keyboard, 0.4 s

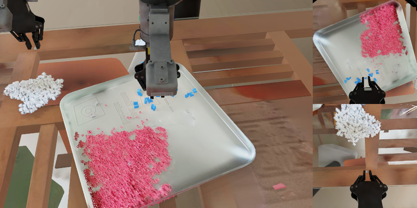R -323 416 591, 0 100 0, -100 0 -8, 14. L -3 417 413, -1 100 0, -100 -1 -5, 15. Camera 432, -1 74 67, 100 1 0

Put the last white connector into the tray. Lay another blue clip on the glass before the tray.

R> f4 w1 L> r1 x1
